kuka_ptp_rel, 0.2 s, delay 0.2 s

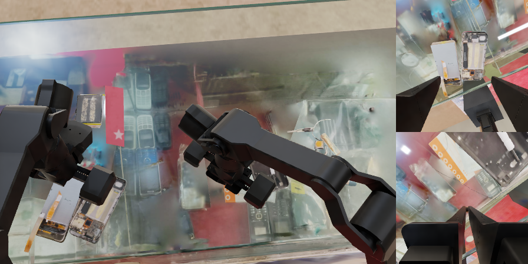R joints 43 118 89 -62 0 84, 279 -39 40, -2 -2 -100, -66 -75 3, 3. L joints -7 93 76 -75 0 21, 274 265 126, -3 1 -100, -47 -88 1, 78. Camera -6 49 920, 42 -4 -91, -9 -100 0

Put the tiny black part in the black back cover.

R: PTP_REL {A1 -2.32, A2 -0.25, A3 -0.56, A4 0.05, A5 -0.11, A6 1.10}
R: GRIP(1.0)
L: GRIP(77.6)
